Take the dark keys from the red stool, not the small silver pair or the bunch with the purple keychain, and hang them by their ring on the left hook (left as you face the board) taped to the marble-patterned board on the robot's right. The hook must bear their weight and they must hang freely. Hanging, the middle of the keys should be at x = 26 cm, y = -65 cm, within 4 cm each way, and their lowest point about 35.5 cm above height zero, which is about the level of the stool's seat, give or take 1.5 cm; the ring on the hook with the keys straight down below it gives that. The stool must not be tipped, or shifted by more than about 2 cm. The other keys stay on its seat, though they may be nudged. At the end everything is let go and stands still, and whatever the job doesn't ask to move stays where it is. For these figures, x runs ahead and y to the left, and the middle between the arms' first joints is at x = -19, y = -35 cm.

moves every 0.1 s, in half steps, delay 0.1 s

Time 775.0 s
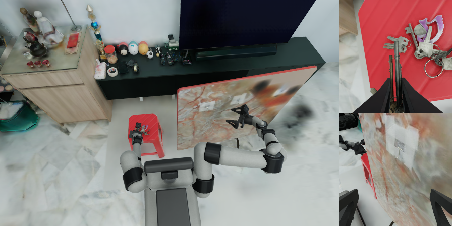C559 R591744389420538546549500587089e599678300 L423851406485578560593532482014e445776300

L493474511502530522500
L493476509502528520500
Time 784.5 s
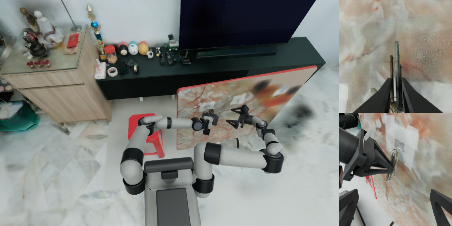C559 R591744389420538546549500587089e599678300 L568764400526566570405505530014e468706350

L500516502
L500514504
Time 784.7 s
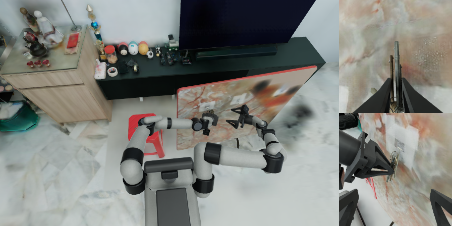C559 R591744389420538546549500587089e599678300 L567766400526567570405505530014e469707350

L500512502
L500514500
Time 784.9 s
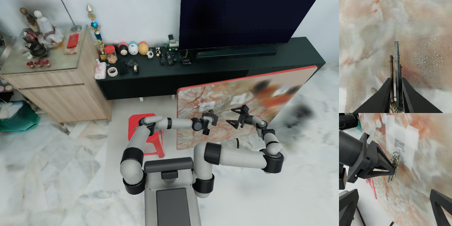C559 R591744389420538546549500587089e599678300 L568767401526567570405505531014e469708350

L500510500
L500510500
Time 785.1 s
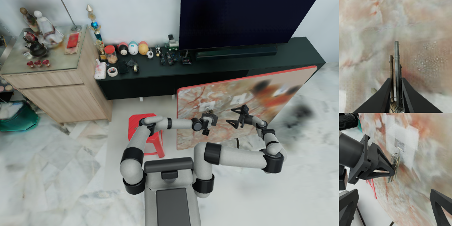C559 R591744389420538546549500587089e599678300 L567768401526567570405504531014e469708350

L500512500
L498514502
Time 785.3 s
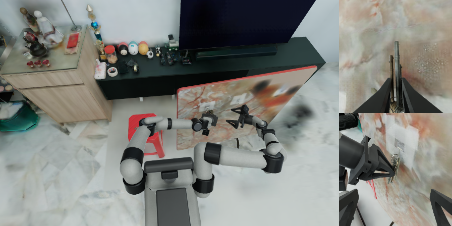C559 R591744389420538546549500587089e599678300 L567769401526567570405504531014e469708349

L498510502
L500506500
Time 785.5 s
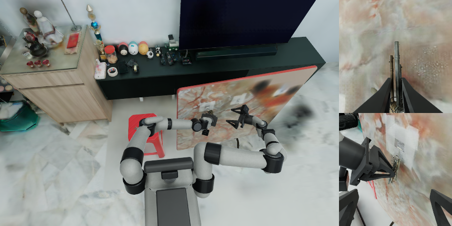C559 R591744389420538546549500587089e599678300 L567769401526567570405504531014e469709349

L500506500
L498506500
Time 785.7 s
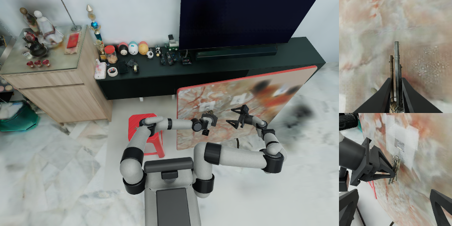C559 R591744389420538546549500587089e599678300 L568769401526566570405504531014e469709349

L496506500
L496506500
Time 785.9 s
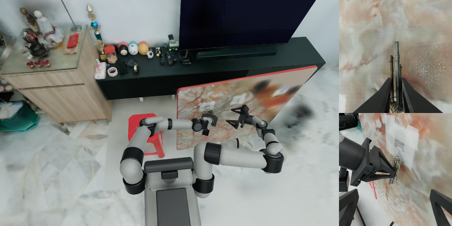C559 R591744389420538546549500587089e599678300 L568769401526566570405504531014e469709349

L498504498
L498504498
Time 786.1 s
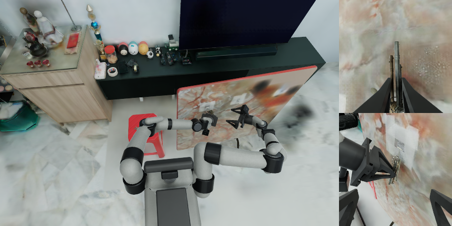C559 R591744389420538546549500587089e599678300 L568769401526566570405504531014e469709349

hold
L500502498498500500523
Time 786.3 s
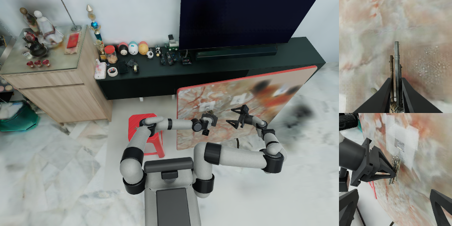C559 R591744389420538546549500587089e599678300 L568769401526566570405504531014e469709349

L500502498498500500523
L500500500500500500515
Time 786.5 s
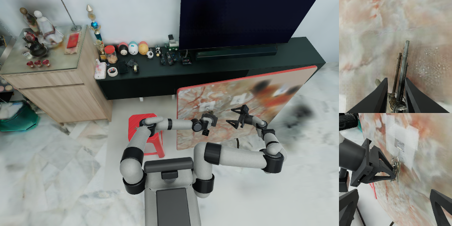C559 R591744389420538546549500587089e599678300 L568770401526567570405505531034e469709349

hold
hold
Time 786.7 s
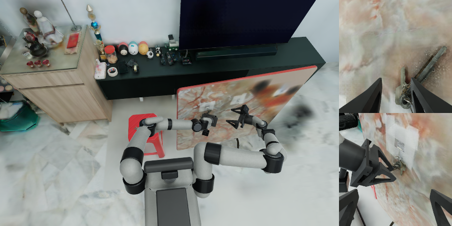C559 R591744389420538546549500587089e599678300 L568770401526567570405504531035e469709349

hold
hold
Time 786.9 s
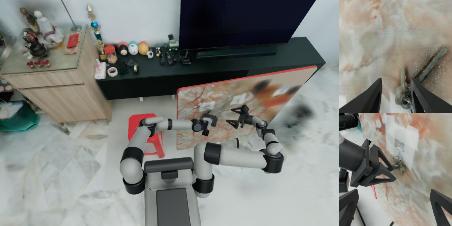C559 R591744389420538546549500587089e599678300 L568770401526567570405504531035e469709349

L499488490500500500515
L496482476500500500515
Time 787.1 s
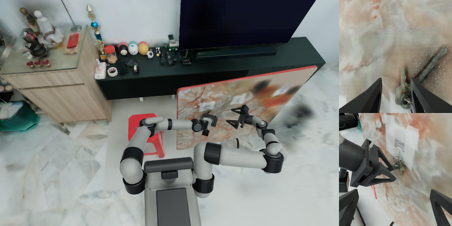C559 R591744389420538546549500587089e599678300 L568770400526567570405505532041e469709349

L497478470500500500520
L497474474500498500513
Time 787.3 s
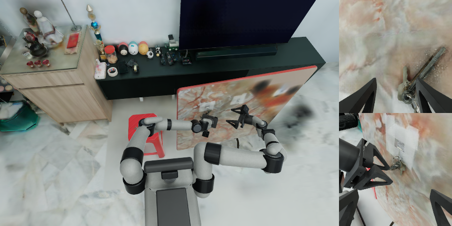C559 R591744389420538546549500587089e599678300 L568768396527567569406505533054e468709350

L500464460500498500515
L508452443502498500509
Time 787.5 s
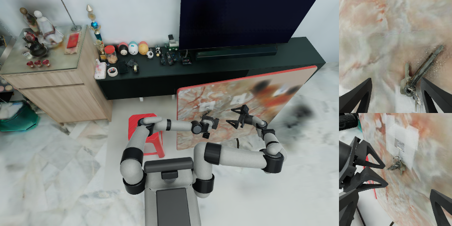C559 R591744389420538546549500587089e599678300 L567766392526567569405504532064e467707350

L512454443502498500511
L511458451502498500507
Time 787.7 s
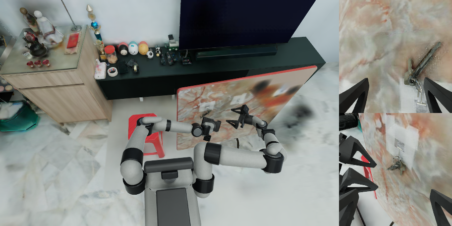C559 R591744389420538546549500587089e599678300 L569761386526567569405504532071e466706350

L506474477
L505484494
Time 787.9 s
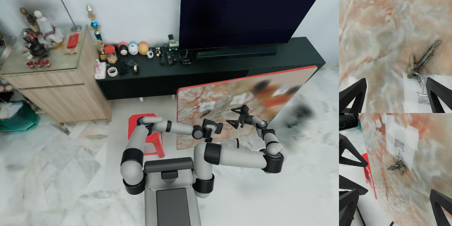C559 R591744389420538546549500587089e599678300 L570759382526567569405504532074e467705350

L500494504
L500494504
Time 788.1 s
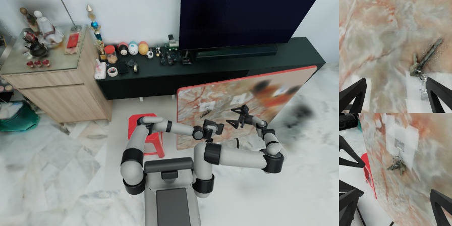C559 R591744389420538546549500587089e599678300 L570759382526567569405504532074e467705350

L500494504
L497494506
L500494504
hold
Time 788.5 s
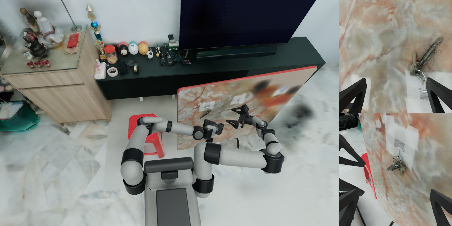C559 R591744389420538546549500587089e599678300 L570758382526567570405504532074e467705350

hold
hold
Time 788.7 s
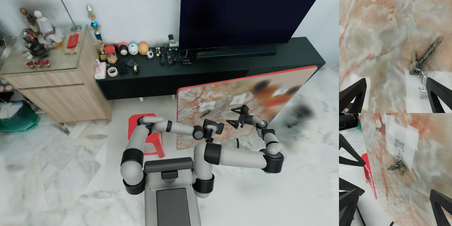C559 R591744389420538546549500587089e599678300 L570758382526567570405504532074e467705350

hold
hold
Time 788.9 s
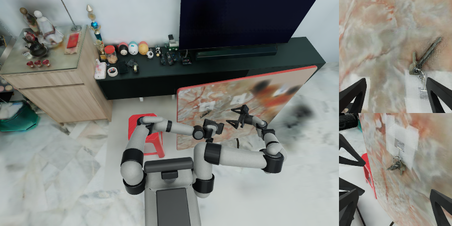C559 R591744389420538546549500587089e599678300 L570758382526567570405504532074e467705350

hold
hold
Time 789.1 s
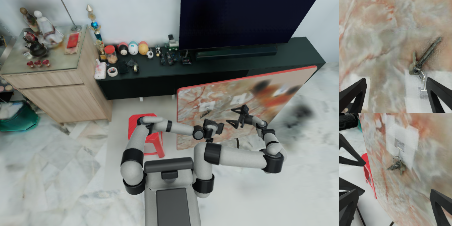C559 R591744389420538546549500587089e599678300 L570758382526567570405504531074e467705350

hold
hold
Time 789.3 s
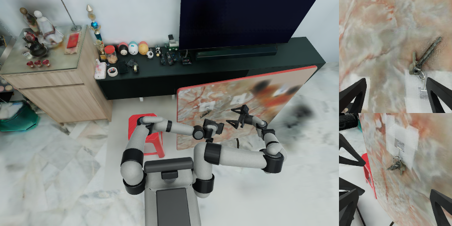C559 R591744389420538546549500587089e599678300 L570758382526567570405504531074e467705350

hold
hold
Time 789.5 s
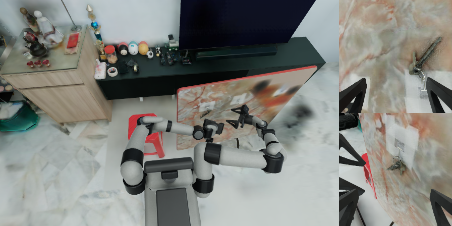C559 R591744389420538546549500587089e599678300 L570758382526567570405504531074e467705350

hold
hold
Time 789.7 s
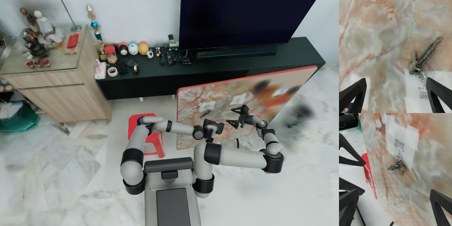C559 R591744389420538546549500587089e599678300 L570758382526567570405504531074e467705350

done
